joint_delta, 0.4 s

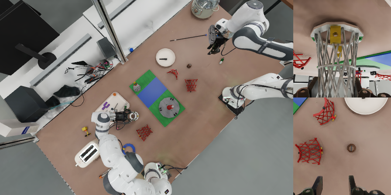R joints -11 -23 12 -130 13 108 -45, 438 -459 348, -1 13 -99, 69 -72 -10, 42. L joints -10 41 6 -98 -46 90 -28, 476 309 86, -59 -64 -49, 74 -67 0, 53. Camera 409 205 1181, 10 -9 -99, -68 -74 0

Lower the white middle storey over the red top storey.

L483366491401469518436460
